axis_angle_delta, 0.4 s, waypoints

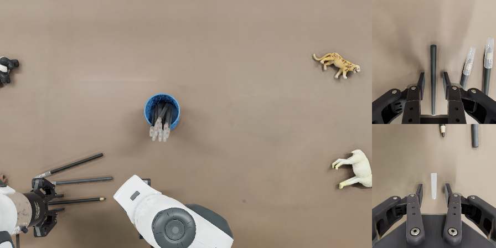R 335 128 16, 0 31 -95, 100 1 0, 39. L 341 334 15, 1 -18 -98, 100 8 0, 32. Camera 437 13 883, 12 -1 -99, -1 -100 1

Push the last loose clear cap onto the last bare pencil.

right position: 0.0 0.4 -0.4; rotation: 0.83 0.02 0.55 0.6; gripper: 4.0
left position: -0.2 0.1 -0.1; rotation: -0.26 -0.52 -0.81 1.0; gripper: 3.2
